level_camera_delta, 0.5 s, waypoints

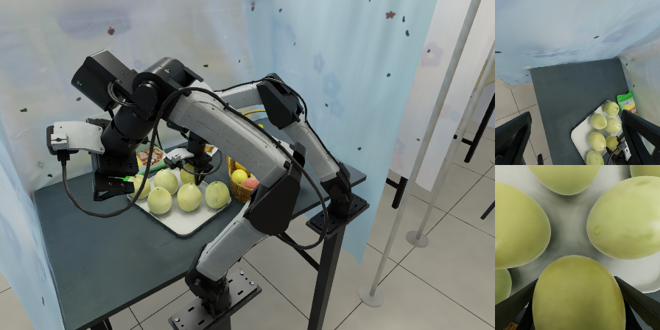R -191 657 871, -24 96 -15, -73 -8 68, 74. L -277 359 487, -64 76 14, -31 -42 86, 98. Camera 719, 0 58 82, 100 1 0

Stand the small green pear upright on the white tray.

R502526501500500500490 L500500500500500500499
